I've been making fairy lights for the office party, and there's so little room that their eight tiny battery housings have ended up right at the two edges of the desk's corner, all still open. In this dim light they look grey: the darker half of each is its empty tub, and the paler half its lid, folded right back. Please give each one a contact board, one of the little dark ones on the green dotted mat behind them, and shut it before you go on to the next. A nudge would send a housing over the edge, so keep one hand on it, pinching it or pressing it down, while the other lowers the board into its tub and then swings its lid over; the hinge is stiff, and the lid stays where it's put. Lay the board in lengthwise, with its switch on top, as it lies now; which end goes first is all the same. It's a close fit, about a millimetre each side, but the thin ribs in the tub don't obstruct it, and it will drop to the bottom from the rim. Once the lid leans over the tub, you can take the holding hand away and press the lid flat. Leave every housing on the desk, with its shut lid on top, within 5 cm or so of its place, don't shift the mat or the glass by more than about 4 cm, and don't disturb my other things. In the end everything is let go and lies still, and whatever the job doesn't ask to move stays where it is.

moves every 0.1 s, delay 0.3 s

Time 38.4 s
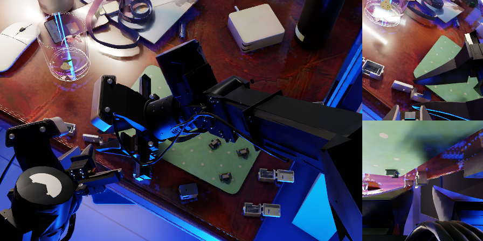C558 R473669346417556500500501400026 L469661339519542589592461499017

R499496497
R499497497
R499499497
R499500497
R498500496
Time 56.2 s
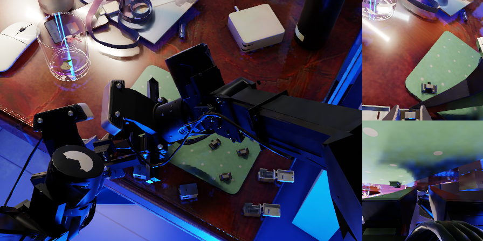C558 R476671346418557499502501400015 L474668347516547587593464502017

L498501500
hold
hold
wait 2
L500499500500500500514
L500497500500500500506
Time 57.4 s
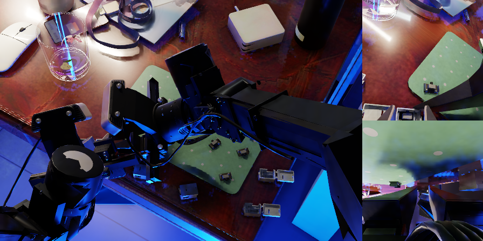C558 R476671346418557499502501400015 L473667347514547587593464504023

L486506491491512494493
L497505493495509497500
L502501496498505499500
L503499498
L503499499
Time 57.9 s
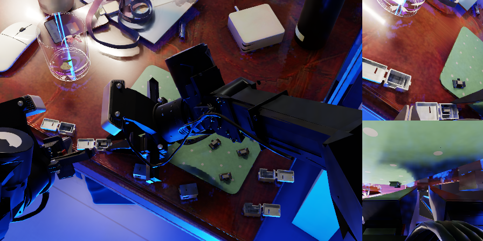C558 R476671346418557499502501400015 L461668346529556578589455499000

L503498500
L503498500
L502498500
L501498500
hold
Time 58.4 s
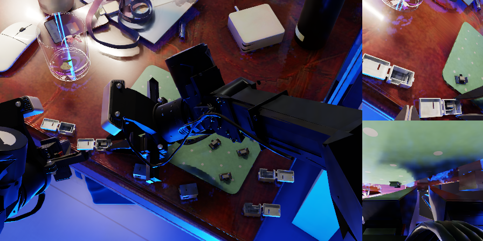C558 R476671346418557499502501400015 L461669345530557576589455498000

hold
hold
R500501500 L501506502
L501511503501501500500
L501511502
L502508500
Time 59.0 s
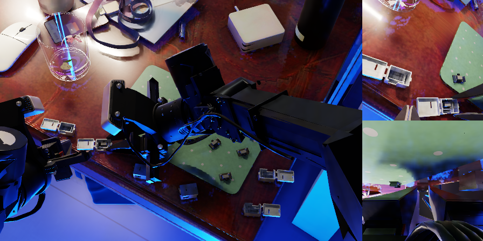C558 R476671346418557499502501400015 L461669345531557576589455497000

L508504500
L515502500
L511498501
L507495501
R498501499 L506491500499500498500
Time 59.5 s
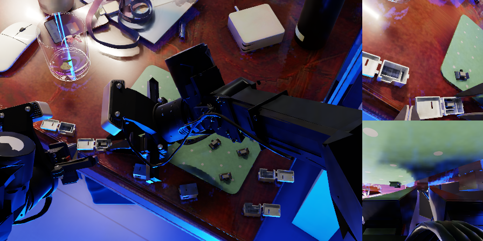C558 R476671347418557499502501400015 L464672345532556576589456495000

R498501499 L506487500
R499500499 L509485500501500499500
R499500498 L510487500501499500500
R499500498 L511491501500497501500
R500499499 L510495502500495502500
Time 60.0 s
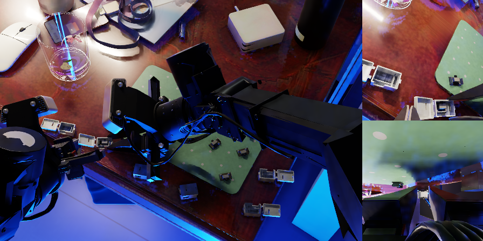C558 R476671347418557500501501400015 L465669346529556577590457498000

R502499501 L509501501500495502500
R502499501 L509505501499495502500
R502499501 L506507501499496502500
R502499501 L503507501
L500507500
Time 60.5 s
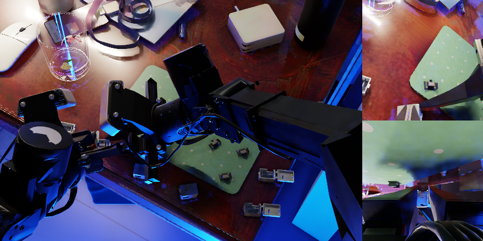C558 R475671346418557499502501400015 L472665347526555579591458499000

L500504501
R501500501500500500514 L499504501499499501500
R500500500500500500512 L499504501498499503500
R501495501501500500508 L499509497496500507500
R502490501 L498514493495500511500
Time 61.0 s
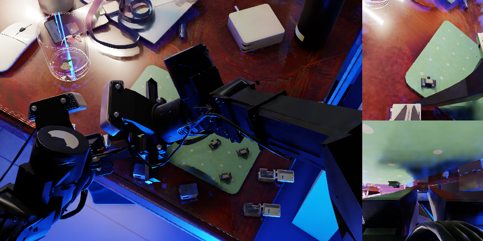C558 R476671346418557498502500400016 L474667347524556579592460501000

R505484501 L497512494496500508500
R506480501 L496507497498499504500
R504485502 L497498502501498501500
R500492501 L499490506504498499500
R498495499 L497488498502498500500
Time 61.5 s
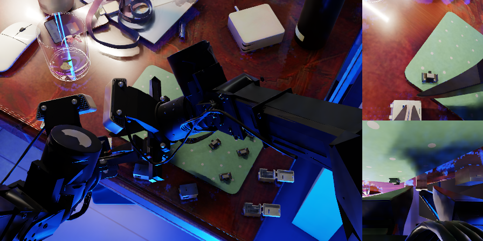C558 R478669346419558498502500400026 L475669346520560577594467501000

R497495499 L495487490500499501500
R497495499 L494495491
R497495499 L494503495498498502500
R498495499 L495504498
R498496500 L496503499
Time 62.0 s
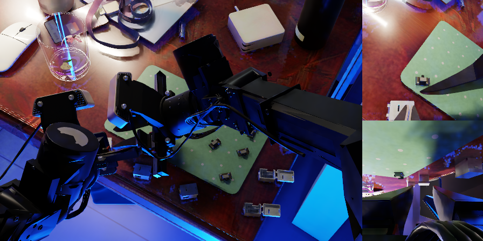C558 R479668347419558499501500400026 L475664345521558579594466500000

R498497500 L497502499
L497502499
L497502499
L498501499
hold
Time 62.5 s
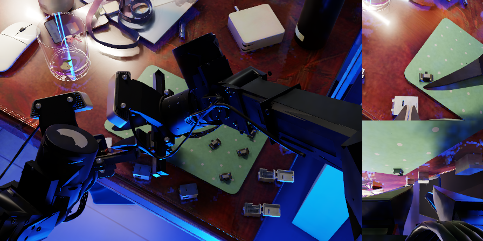C558 R478666347418558499502501400026 L474664344519559578594467501000

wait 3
R502494501
R503487502
R511485505500503499500 L501494502500500501500
R519486508499505497500 L502487504499500502500
R531495514498508496500 L507487512497501508500
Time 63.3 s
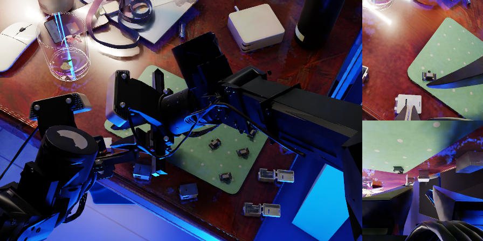C558 R478665347418557499502501400026 L473665344518560578595468502000

R539503517498510494500 L511492517494501513500
R542506519499511494500 L512502518491502518517
R541505518499510494500 L511507518490502519517
R534504515499508495500 L507515514492502516518
R528505511499507495500 L505521510494501513508
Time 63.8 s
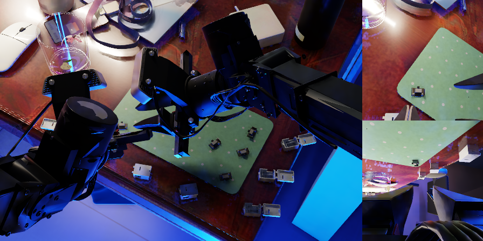C558 R490659352420559507492500400026 L477660350512564576597478503002

R520505507499505496500 L503520506496501509500
R515505505499504496500 L502514504498501505500
R509504502499503497500 L501508504
R506504500 L501506503
R504504500 L501503503
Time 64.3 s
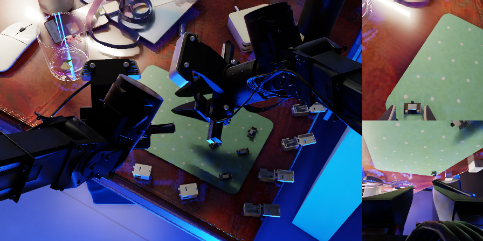C558 R502660359424563515482500402026 L481667355500573568600498502023

R503504500 L501501503
R503504500
R504504501
R503503500
R501502500
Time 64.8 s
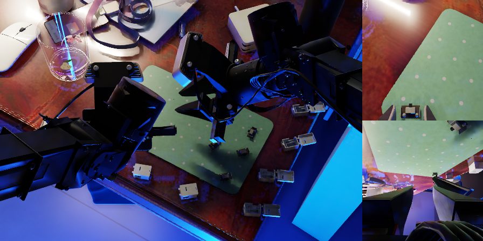C558 R503660359424564515481501402026 L481669355500573568600499502023

hold
hold
hold
hold
hold
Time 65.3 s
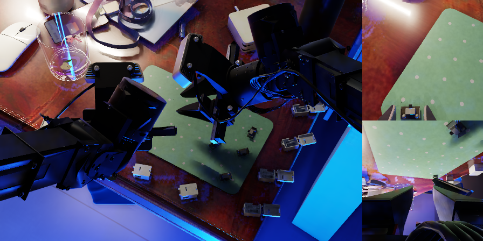C558 R504660359425565516480500402026 L481669356499573568600499502023

L499505500500499501500
L499510500500498501500
L500507500500498501489
L501503499500499500489
L500500499500499499494
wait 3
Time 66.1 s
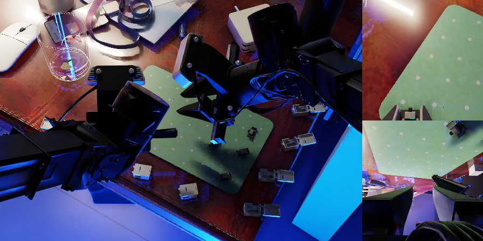C558 R504660359425565516480500402026 L481672356497573568600501503017

R490501498 L498494499500500499506
R481502497 L495488499501501498500
R468502495 L486482497504503492500
R461503495 L479481495508505487500
R458503495 L469483496513507479500
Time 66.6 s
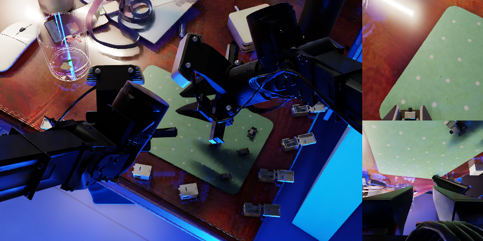C558 R503660359426565516479501402026 L481670356498573569600500504017

R459503496 L464485495518509473500
R460503496500501501500 L469488497517509474500
R460504496 L479489499516509478500
R464503497 L489490499513509484500
R468502497 L492491498510507488500
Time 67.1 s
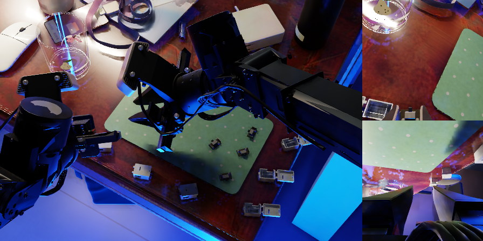C558 R484662356426565515481501402026 L464666353520559578596472497017

R473506497 L496499499507505493500
R476510497 L500507499504504495500
R481510498 L501507499503503497500
R485508499 L502504499502502498500
R489505501 L502500499
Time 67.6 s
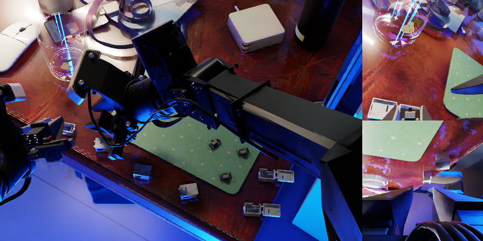C558 R468664353426565515481500402026 L457665352536541584587454485017

R491505502 L503500499
R492506502 L503500499
R493507502 L502500499
R493507501 L502499499
R494507501 L502499499
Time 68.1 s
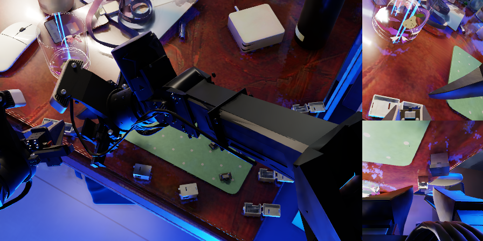C558 R463668353426565515480500402026 L457667352537539584586453484017

R495503501 L502500499
R497501501
R498499501
R498499501
R498499501
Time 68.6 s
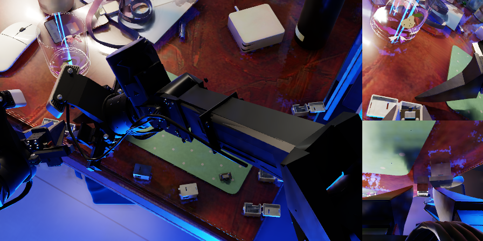C558 R461672353426566515480500402026 L457666352538539584586452483017

R498499501
hold
hold
hold
hold
hold
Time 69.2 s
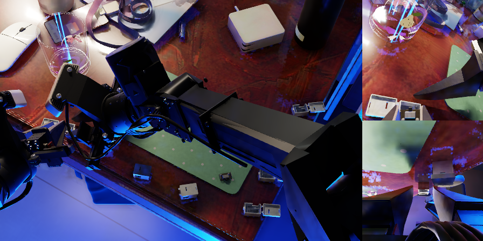C558 R461671353426565516480501402026 L457666352539539584586452483017

R500500500500500501482 L503499503
R500500500500500501482 L506499507
R500501499500500501492 L505500507
R501501499499500500494 L502503505500500500500
R501501499499500500494 L500505502
R501501499499500500494 L500504502
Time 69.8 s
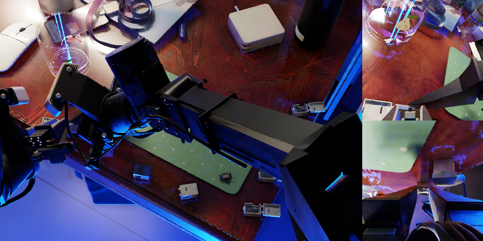C558 R460671354425564516480501402015 L458666354539538584586452482017

hold
hold
hold
hold
hold
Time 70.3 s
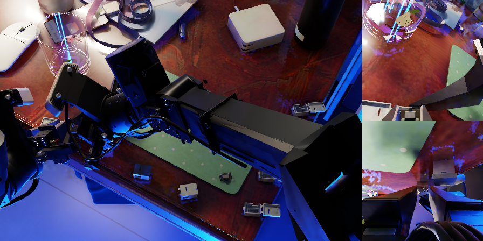C558 R460671354425564516479501402015 L459668354539538584586452482017

L500498500500500500514
L500498500500500500506
L495497501
L490496502
L479498502492506503484
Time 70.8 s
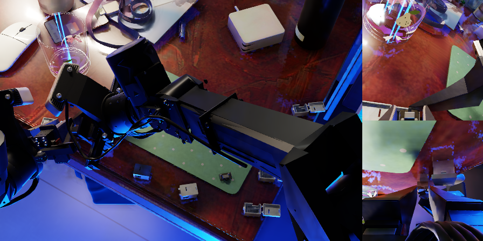C558 R460671354425564516480501402015 L459668354539538584586452482023

L470501501485513507485
L474507498484513507486
L484513492485512506494
L495510492491508503500
L501504495496505501500
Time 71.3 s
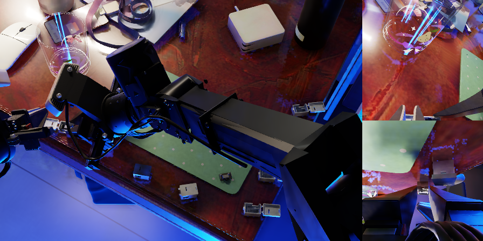C558 R460671354425564516480500402015 L449665357543547577586454480003

L502501497
L502500498
L501500498
L501500498
hold
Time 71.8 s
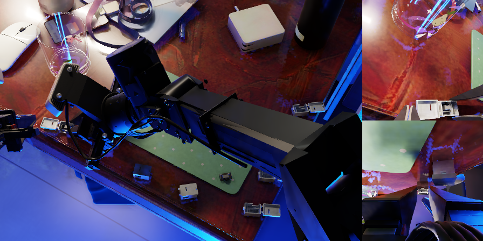C558 R460671354425564516480500402015 L446668356547556569586455478000

hold
hold
hold
hold
hold
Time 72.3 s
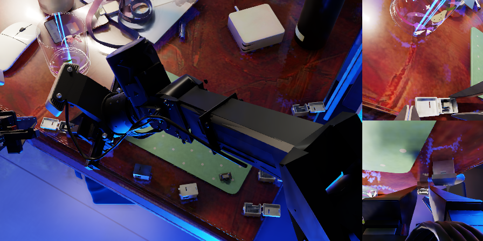C558 R460671354425564516480500402015 L447668355548556568586455477000

hold
R500501500 L501506501
R499501500 L503512502
L503512501
L501510500
L508505499
L515503498
L511499499
L507495499
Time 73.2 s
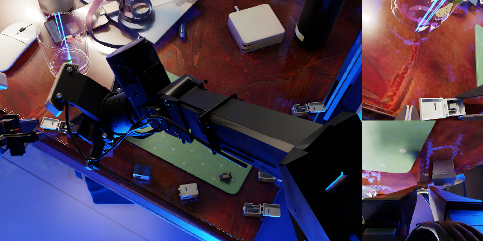C558 R460671354425564516480500402015 L447672356548556568586455477000

L507491498501501499500
L508488498
L510488499500500499500
L508489499500498500500
L509492499500495502500
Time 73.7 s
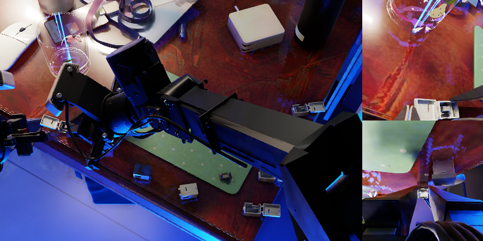C558 R461671354425564516479500402015 L450670355545556569587457478000

R500499500 L510495500501494502500
L511500499500495502500
L510504499500496502500
L507505500501497501500
L504506500
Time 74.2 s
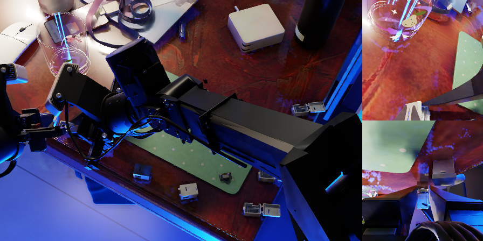C558 R460671354425564516479500402015 L455665355543556571589458480000

L501506500
L501505500
R500499500500500501514 L500506500499499502500
R500500500500500501512 L500506500498499504500
R502495500500500501507 L500510497497499507500
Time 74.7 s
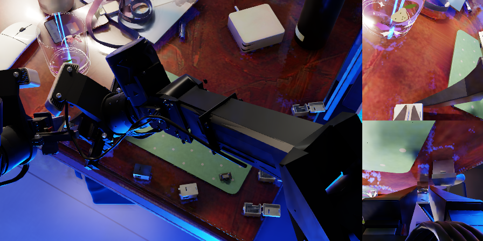C558 R460671354425564516479500402015 L458667355541556572589459481000

R503488501 L499514493496499510500
R506483501 L499512494497499507500
R508478501 L498507497498499504500
R504480501 L499498502501499501500
R501487502 L501490505504499500500
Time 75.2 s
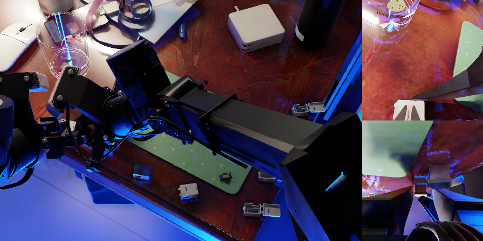C558 R461672353426565515479499402026 L459669354536560571592466482000

R500493501 L497488499502499500500
R500493501 L492487492
R499492501 L493495492
R499492501 L497503495
R499493502 L499504498
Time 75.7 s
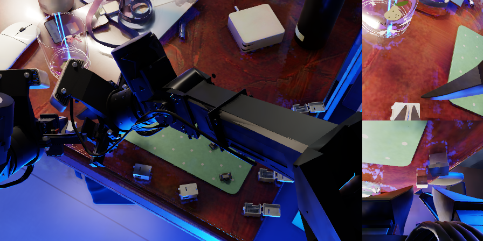C558 R463668353426565516479499402026 L459665353536558573592467481000

R500494502 L499503499
R500497501 L499503499
R500498501 L499502499
L499502499
L499502499
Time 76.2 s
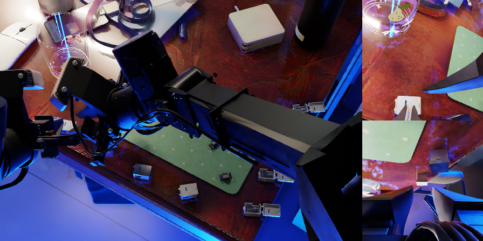C558 R463667353425564515479499402026 L458664352536558573592467481000

hold
hold
hold
hold
R502494499 L503493499500501500500
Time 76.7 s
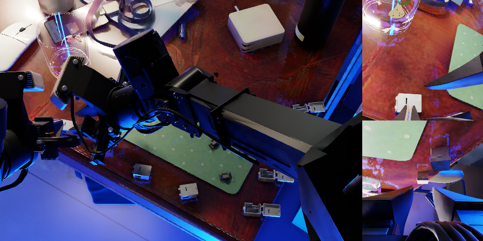C558 R463666353425564516479500402026 L458665352536559572592467481000

R504487499500502501500 L506487499501503500500
R515488496500508501500 L513486496503509501500
R524493493500514501500 L521490492504515501500
R538498492501523501500 L532495486506525502514
R547498490502530502500 L539497482508531503507
R550497491502533503500 L543498480509534503513
R549496491503533503500 L543498480509535503510
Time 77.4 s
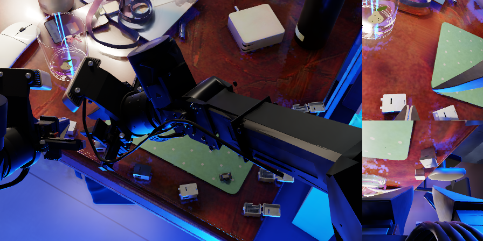C558 R470663349426563524469499405026 L463661350544557569590469469002

R551497491502533503500 L543497481510535503516
R552498490502533503500 L542497481510535503510
R553499490502533503500 L542498479509535503513
R554500489502533503500 L542498478508535503509
R546500492502529502500 L542499477508535503505
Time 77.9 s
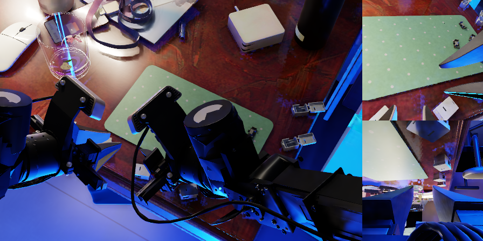C558 R495663341445561557428501430026 L482661341572553545562481424023

R538500494502525502500 L541500477508535503500
R528506496501519501500 L534500479507530503500
R523512497501514501500 L527499481505525502500
R515514499501510500500 L519502486503517501500
R509513500501507500500 L513505489501513500500
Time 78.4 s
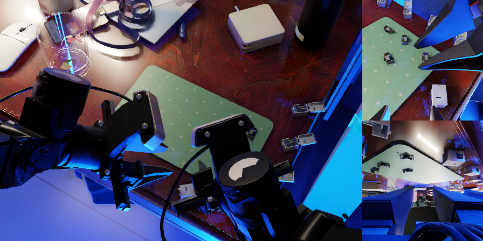C558 R516662335472558577406500466026 L501661333584554510515495401034

R505510501501505500500 L507504492500507499500
R505509501501504499500 L503499494499504499500
R504505502501503499500 L502497496
R503503502 L502497496
R503502502 L502497497
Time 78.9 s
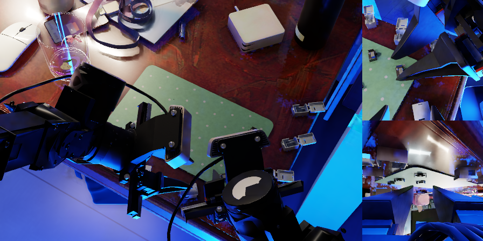C558 R520668334479557579403499476026 L508663329583556495494501400034

R503503501 L502497497
R503502501 L502498497
R504502501 L501499498
R503502501
R502501500
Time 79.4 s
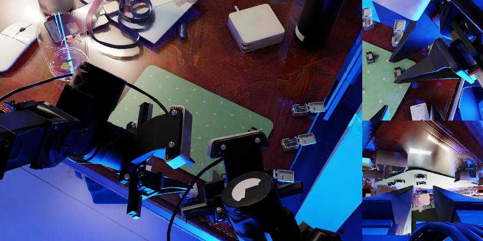C558 R521668334480557580403499476026 L508663328583556494492500400034

R501501500
hold
hold
hold
R500505500
